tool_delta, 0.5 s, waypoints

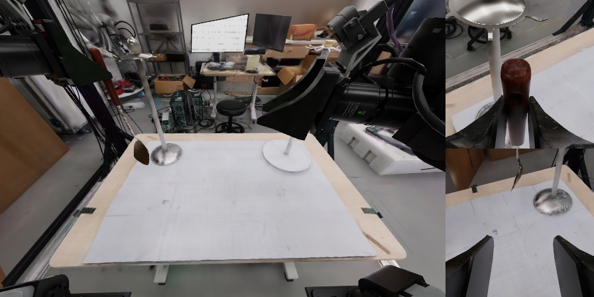R 86 133 256, -94 1 34, 34 1 94, 51. L -278 99 375, 51 10 86, 86 -3 -51, 17. Camera 477, 1 66 75, 100 -1 0

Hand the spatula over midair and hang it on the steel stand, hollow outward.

R499500500500500500499 L505476496512503501483
